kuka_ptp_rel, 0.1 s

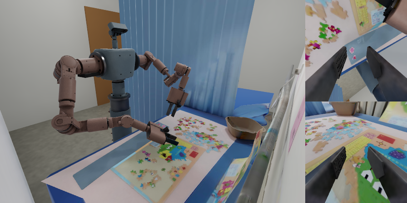R joints -57 63 34 -91 22 31 22, 570 -109 24, 70 54 -47, 61 -79 0, 44. L joints -144 -97 144 -71 -61 94 -36, 454 47 111, -18 -38 -91, -39 -82 42, 41. Camera 882 -820 557, -52 78 -34, 83 56 0

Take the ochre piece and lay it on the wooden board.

R: PTP_REL {A1 0.25, A2 -0.15, A3 0.12, A4 -0.67, A5 0.19, A6 0.71, A7 0.12}
R: GRIP(44.5)
L: GRIP(40.5)
